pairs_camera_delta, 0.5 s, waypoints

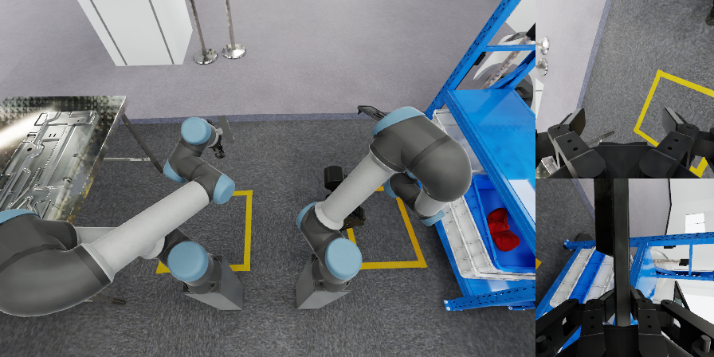R 693 -146 1075, 55 -39 73, 30 -73 -61, 12. L -197 -149 964, 1 -5 100, 36 93 5, 85. Camera 1030, -2 -53 -85

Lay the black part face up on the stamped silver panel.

R: position x=-206 y=-35 z=+3 rotation rx=+0.1 ry=-8.1 rz=-12.7 grip=-11 | L: position x=+30 y=-39 z=+37 rotation rx=+16.5 ry=+3.4 rz=+13.0 grip=-25
